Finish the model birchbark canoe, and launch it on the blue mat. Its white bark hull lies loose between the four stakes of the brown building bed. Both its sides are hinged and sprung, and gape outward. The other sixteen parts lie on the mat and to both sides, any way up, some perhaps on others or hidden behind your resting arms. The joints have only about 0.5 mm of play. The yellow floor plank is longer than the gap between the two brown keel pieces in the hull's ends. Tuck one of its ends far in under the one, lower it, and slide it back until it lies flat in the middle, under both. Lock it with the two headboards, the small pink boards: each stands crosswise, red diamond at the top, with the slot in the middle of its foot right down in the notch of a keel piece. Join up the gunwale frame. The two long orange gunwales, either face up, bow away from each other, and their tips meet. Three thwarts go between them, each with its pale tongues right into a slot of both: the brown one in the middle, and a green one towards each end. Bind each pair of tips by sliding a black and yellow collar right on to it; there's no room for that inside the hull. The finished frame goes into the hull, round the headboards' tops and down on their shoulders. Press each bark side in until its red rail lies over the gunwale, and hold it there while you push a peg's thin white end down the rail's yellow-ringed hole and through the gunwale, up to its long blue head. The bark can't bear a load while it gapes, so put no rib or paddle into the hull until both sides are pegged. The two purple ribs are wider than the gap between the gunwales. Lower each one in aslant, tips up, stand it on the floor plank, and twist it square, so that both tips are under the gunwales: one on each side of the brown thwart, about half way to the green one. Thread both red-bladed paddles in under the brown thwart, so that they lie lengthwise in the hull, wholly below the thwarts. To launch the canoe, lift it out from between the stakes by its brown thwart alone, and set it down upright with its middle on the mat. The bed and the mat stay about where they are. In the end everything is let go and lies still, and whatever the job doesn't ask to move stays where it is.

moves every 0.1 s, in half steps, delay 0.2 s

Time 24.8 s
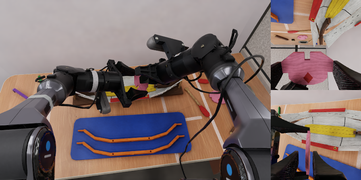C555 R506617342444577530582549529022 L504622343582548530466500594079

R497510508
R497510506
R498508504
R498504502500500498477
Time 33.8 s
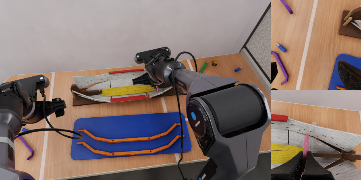C555 R519646365509586549597482513005 L426635321483594529593505536097

R504508500499504492496
R502510500
R502512500
R502508500
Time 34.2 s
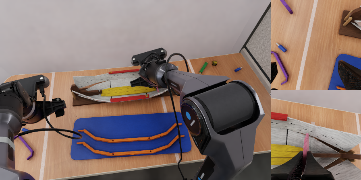C555 R519647365515585550596475513005 L426635321483594529593505536097

R502508498
R500500500500500500496
hold
hold
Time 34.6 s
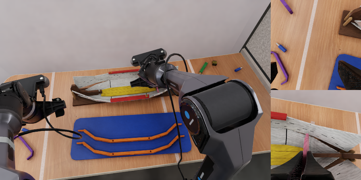C555 R519648365516585550596475512005 L426635321483594529593505536097

hold
R494502499
R490502499498502500496
R486502499
R482502498
R484502498
R488504497
R492506497
R496510498
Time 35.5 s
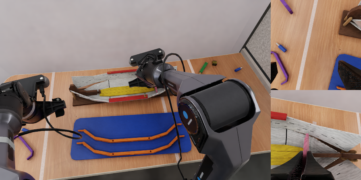C555 R518648365517585550596474512005 L426635321483594529593505536097

R502510498497500512496
R506512499496500522496
R508512499497498530496
R510514499497500534496
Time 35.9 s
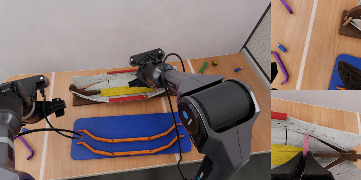C555 R518648365515585550596476512005 L426635321483594529593506536097

R510514499495500530496
R512514501496500524496
R514512501496500522496
R516508502496500518496
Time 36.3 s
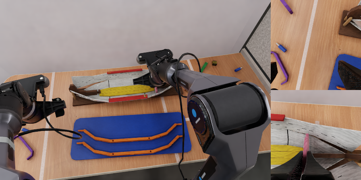C555 R519649365500587549599493512005 L426635321483594529593506536097

R510504501497500508496
R506502501498500498496
R504504500
R504504502
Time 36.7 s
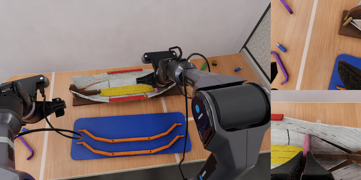C555 R519650365492588547599502513005 L426635321483594529593506536097

R506504503
R506504501
R506504501
R506504503
